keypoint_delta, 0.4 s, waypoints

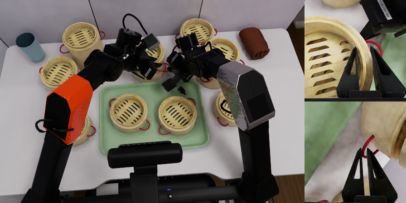R 59 802 500, -49 78 38, -62 -63 47, 7. L 6 734 474, 69 61 39, 50 -2 -86, 17. Camera 832, -1 91 41, 100 2 0

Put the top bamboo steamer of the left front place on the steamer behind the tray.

R500500500496496503504504497 L511503506480516509497515480
